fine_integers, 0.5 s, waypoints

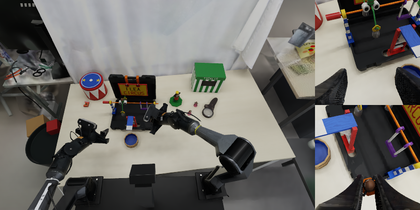R 301 -27 184, 46 45 -76, 86 -46 24, 14. L 245 233 194, 71 -29 -64, -37 -93 0, 60. Camera -112 -33 950, 54 -3 -84, -5 -100 0
30103,-2685,18391,-23631,-15560,-10118,1402,24469,23258,19384,26581,-5069,12429,6018

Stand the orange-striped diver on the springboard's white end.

28288,5961,19132,-20565,-17376,-8331,0,24465,23269,19367,26584,-5056,12412,6120
